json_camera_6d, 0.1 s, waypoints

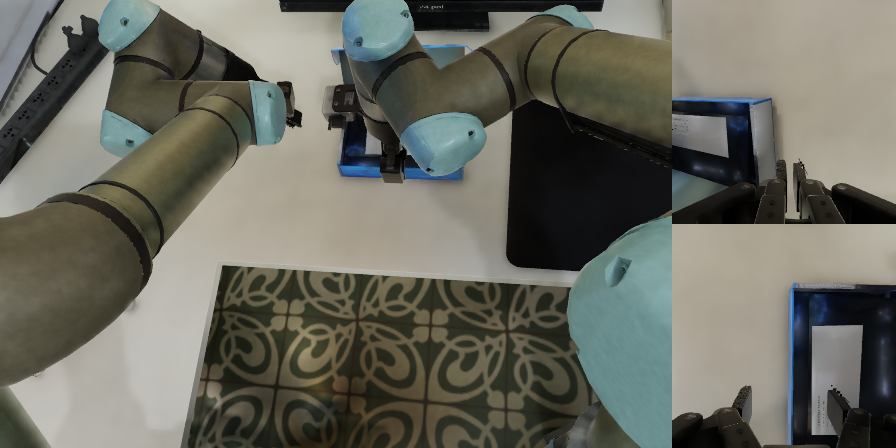R 96 -105 915, 17 32 93, 11 -95 30, 64. L -71 -170 971, 61 25 76, -79 7 61, 8. Camera 902, -16 -39 -91
{"right": {"position": [0.096, -0.105, 0.915], "rotation": [-0.979, -0.054, 0.195, 0.112, -0.947, 0.301], "gripper": 0.064}, "left": {"position": [-0.071, -0.170, 0.971], "rotation": [-0.095, 0.966, -0.239, -0.789, 0.074, 0.610], "gripper": 0.008}}

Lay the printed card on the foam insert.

{"right": {"position": [0.092, -0.101, 0.896], "rotation": [-0.981, -0.044, 0.190, 0.100, -0.950, 0.296], "gripper": 0.064}, "left": {"position": [-0.071, -0.170, 0.972], "rotation": [-0.094, 0.967, -0.239, -0.790, 0.074, 0.609], "gripper": 0.008}}
